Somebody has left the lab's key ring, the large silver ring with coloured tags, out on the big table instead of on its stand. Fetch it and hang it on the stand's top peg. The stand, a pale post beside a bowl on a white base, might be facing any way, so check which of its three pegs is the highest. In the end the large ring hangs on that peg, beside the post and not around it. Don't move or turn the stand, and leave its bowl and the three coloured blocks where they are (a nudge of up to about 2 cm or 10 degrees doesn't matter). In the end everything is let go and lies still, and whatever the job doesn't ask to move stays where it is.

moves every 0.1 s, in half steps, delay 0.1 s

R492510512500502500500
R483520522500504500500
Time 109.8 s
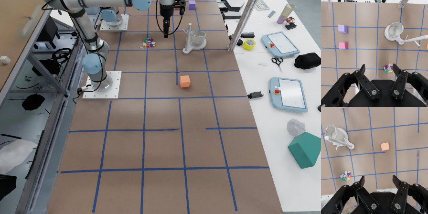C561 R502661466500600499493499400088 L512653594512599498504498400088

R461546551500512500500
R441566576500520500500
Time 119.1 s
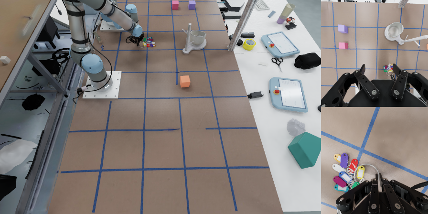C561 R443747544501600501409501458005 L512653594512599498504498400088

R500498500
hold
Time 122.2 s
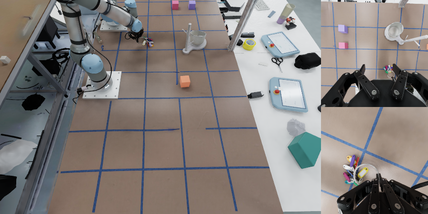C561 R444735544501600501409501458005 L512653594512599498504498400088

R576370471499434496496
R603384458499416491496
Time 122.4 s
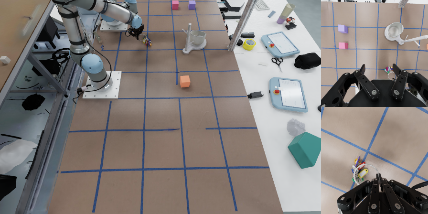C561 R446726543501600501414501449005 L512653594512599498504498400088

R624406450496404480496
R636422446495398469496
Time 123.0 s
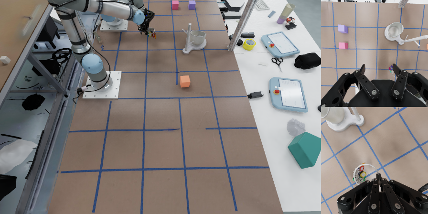C561 R469712535520598503461510408005 L512653594512599498504498400088

R633450449469404436496
R631450448464408432496
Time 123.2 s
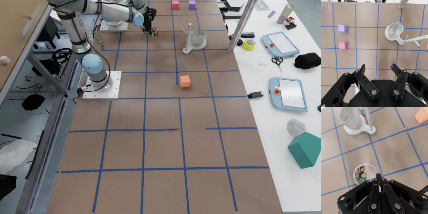C561 R478709532532595504483510402004 L512653594512599498504498400088

R632448446459412431496
R632448446453416427496
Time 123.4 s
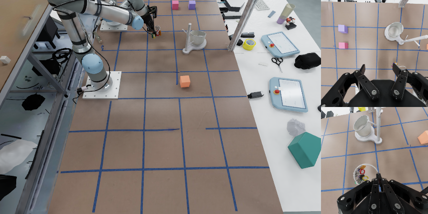C561 R486706529545589505503504400004 L512653594512599498504498400088

R637448444450422426496
R639446442446428425496
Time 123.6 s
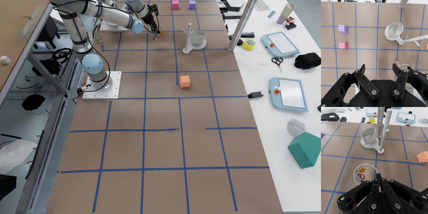C561 R494703526557582506521492402004 L512653594512599498504498400088

R644444440445438427496
R647442438445446429496
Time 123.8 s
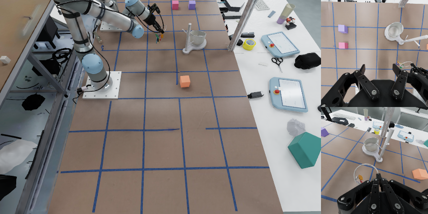C561 R503700523569572507533478408004 L512653594512599498504498400088

R637446442456462438496
R628450445468476446496
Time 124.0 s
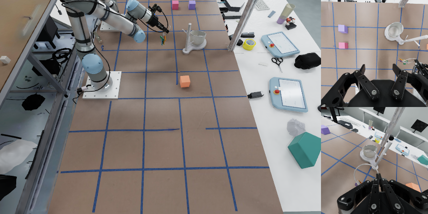C561 R512696519578562508538463415004 L512653594512599498504498400088

R602462454481488461496
R582468465490494472496
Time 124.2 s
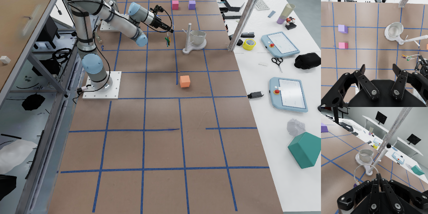C561 R519693516584554508537454419004 L512653594512599498504498400088

R554480475495498482496
R534488485499498491496
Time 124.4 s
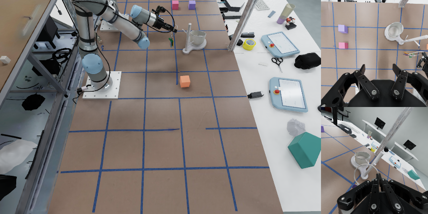C561 R523692514586550508535451421004 L512653594512599498504498400088

R519494491
R510496495
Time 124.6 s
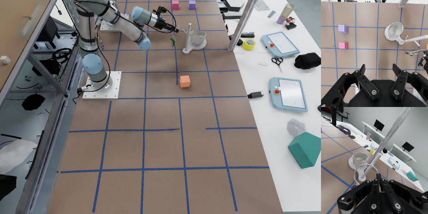C561 R525691514587548508535450421004 L512653594512599498504498400088

R505498497
hold
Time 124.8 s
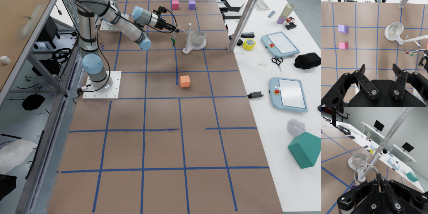C561 R526691513587548508535450421004 L512653594512599498504498400088

hold
hold
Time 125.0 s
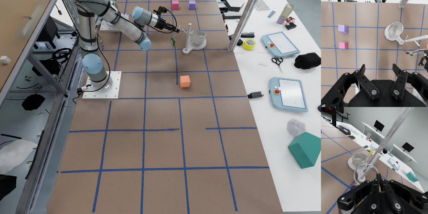C561 R526691513587548508535450421004 L512653594512599498504498400088

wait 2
R506502500
R515504500
R533512502
R549520503498502499496
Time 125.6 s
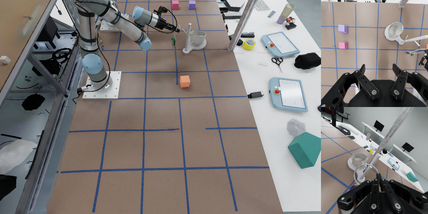C561 R527691513587548508535450421004 L512653594512599498504498400088

R557532505
R561544504
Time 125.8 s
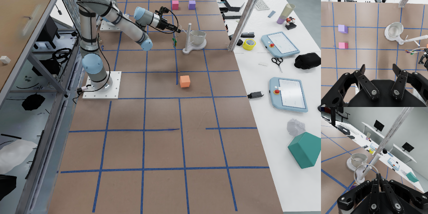C561 R530692514587548508535450421004 L512653594512599498504498400088

R555548504
R547550504
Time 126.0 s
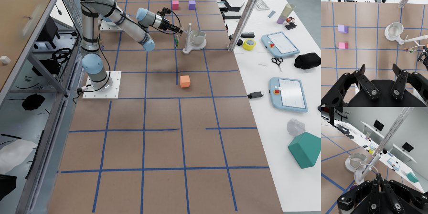C561 R534695514588548507534449421004 L512653594512599498504498400088

R534542504
R524534503
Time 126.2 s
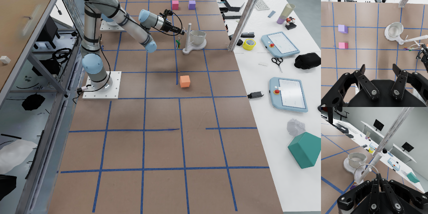C561 R536698514588548507534449421004 L512653594512599498504498400088

R516524503
R508514500
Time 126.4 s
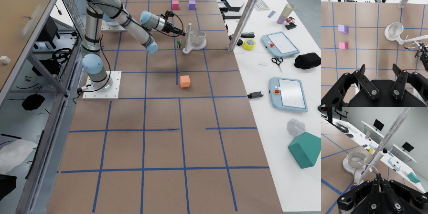C561 R538699514588548507534449421004 L512653594512599498504498400088

R504510499501500498514
R502506501501500498512
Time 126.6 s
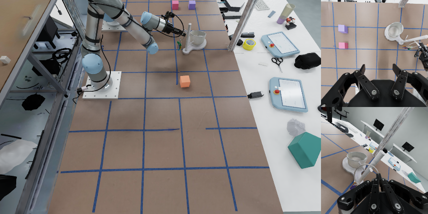C561 R538700514588548507534449421004 L512653594512599498504498400088

R492500500501500498512
R482492499500500500512
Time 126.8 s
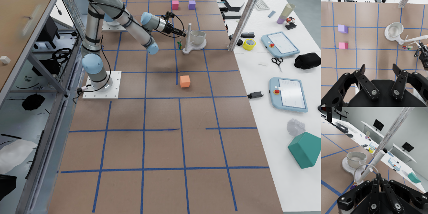C561 R538700514588547507534449421007 L512653594512599498504498400088

R457480497500500500509
R435466495
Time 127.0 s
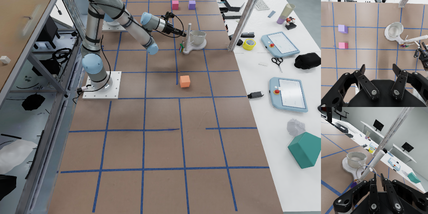C561 R537700514588547507534449421016 L512653594512599498504498400088

R408452493500500500540
R388442491500500500540
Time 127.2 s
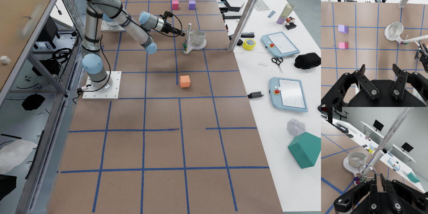C561 R533697514588547507534449421016 L512653594512599498504498400088

R396446491500500500540
R408454493500500500540
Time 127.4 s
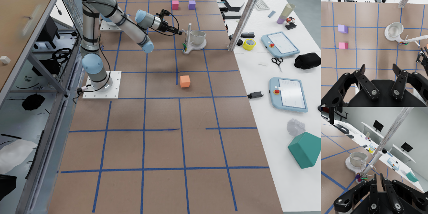C561 R527694513588547507534449421023 L512653594512599498504498400088

R437468495500500500540
R459482498499500502540
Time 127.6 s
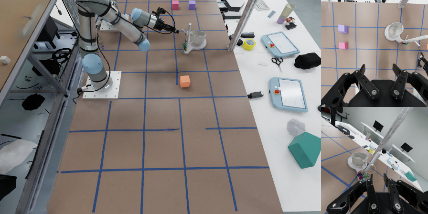C561 R522691512588547507533449421051 L512653594512599498504498400088

R477490499499500502536
R487496500499500502532
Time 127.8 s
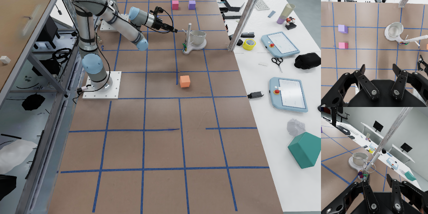C561 R520690512588547507533449421059 L512653594512599498504498400088

R494498500500500500529
R496500501500500500519
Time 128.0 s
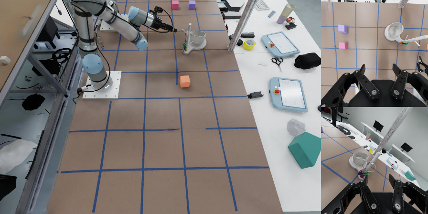C561 R519690512588547507534449421082 L512653594512599498504498400088

R496502501500500500506
hold
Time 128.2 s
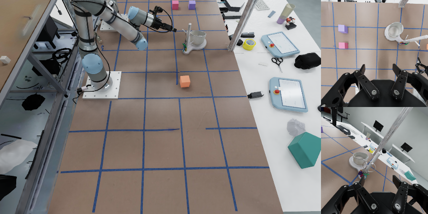C561 R519690512588547507534449421088 L512653594512599498504498400088

hold
hold
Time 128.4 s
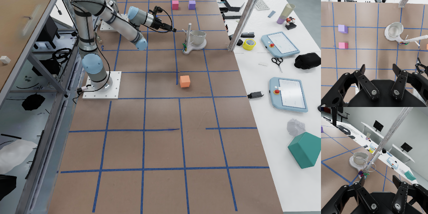C561 R519690512588547507534449421088 L512653594512599498504498400088

hold
hold
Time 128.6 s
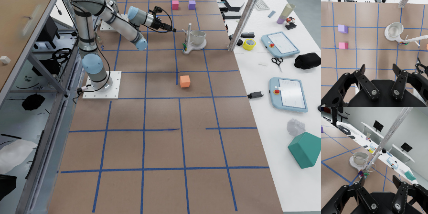C561 R519690512588547507534449421088 L512653594512599498504498400088

hold
hold
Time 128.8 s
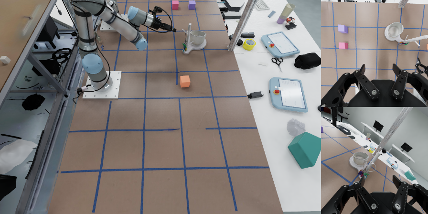C561 R519690512588547507534449421088 L512653594512599498504498400088

hold
hold
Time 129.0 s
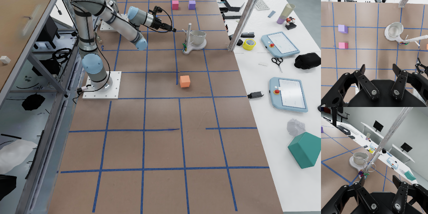C561 R519690512588547507534449421088 L512653594512599498504498400088

hold
hold
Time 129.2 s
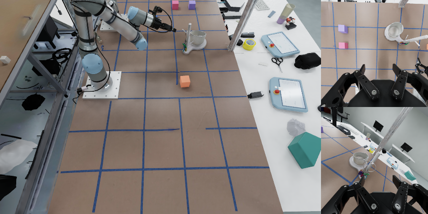C561 R519690512588547507534449421088 L512653594512599498504498400088

hold
hold
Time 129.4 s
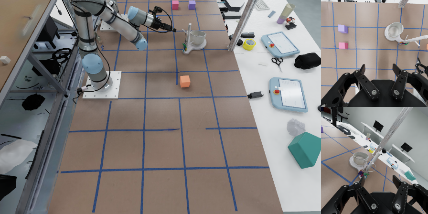C561 R519690512588547507534449421088 L512653594512599498504498400088

hold
hold
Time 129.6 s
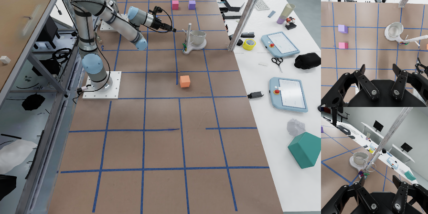C561 R519690512588547507534449421088 L512653594512599498504498400088

done
